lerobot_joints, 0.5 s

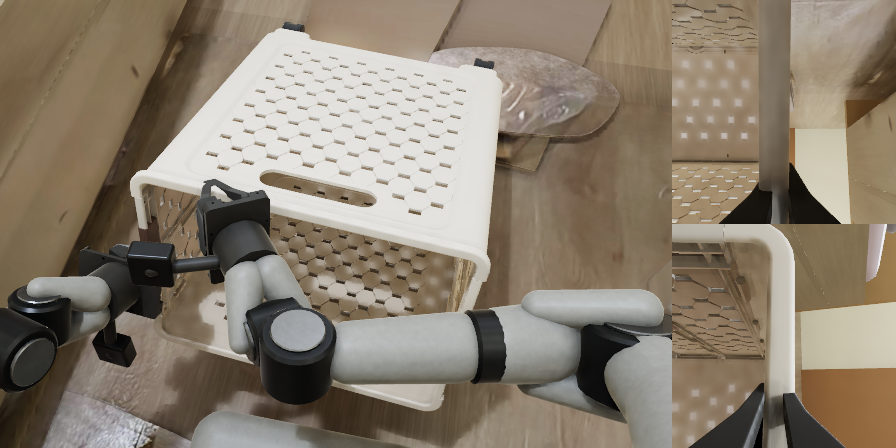R joints -48 6 -87 -119 -24 70 4, 372 225 424, 77 58 -25, 33 -2 94, 8. L joints -76 86 -116 -112 -100 17 -13, 344 319 286, 76 -8 -64, 10 100 0, 4. Camera 34 24 986, 49 9 -86, 18 -98 0
{"right_j1.pos": -48.0, "right_j2.pos": 5.5, "right_j3.pos": -86.7, "right_j4.pos": -119.5, "right_j5.pos": -24.0, "right_j6.pos": 69.8, "right_j7.pos": 4.5, "right_grip.pos": 9, "left_j1.pos": -76.2, "left_j2.pos": 86.0, "left_j3.pos": -116.3, "left_j4.pos": -112.0, "left_j5.pos": -99.9, "left_j6.pos": 16.9, "left_j7.pos": -12.5, "left_grip.pos": 5}

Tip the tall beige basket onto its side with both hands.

{"right_j1.pos": -35.5, "right_j2.pos": 0.1, "right_j3.pos": -95.4, "right_j4.pos": -106.9, "right_j5.pos": -39.1, "right_j6.pos": 69.9, "right_j7.pos": 10.1, "right_grip.pos": 0, "left_j1.pos": -60.2, "left_j2.pos": 76.1, "left_j3.pos": -116.0, "left_j4.pos": -99.4, "left_j5.pos": -103.1, "left_j6.pos": 36.7, "left_j7.pos": -13.8, "left_grip.pos": 0}
